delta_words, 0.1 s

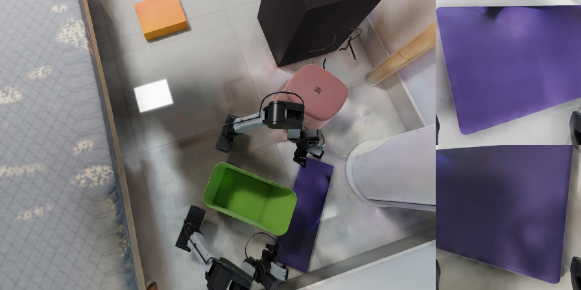R 298 1097 -361, 75 65 11, -9 27 -96, 98. L 492 1088 134, 49 64 -59, -59 -26 -77, 98. Camera 1180, 0 98 19, 100 0 0

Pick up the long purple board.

R left 3 down 18 near 3 tipnear 1 tipright 1 L left 1 down 21 near 2 tipright 1
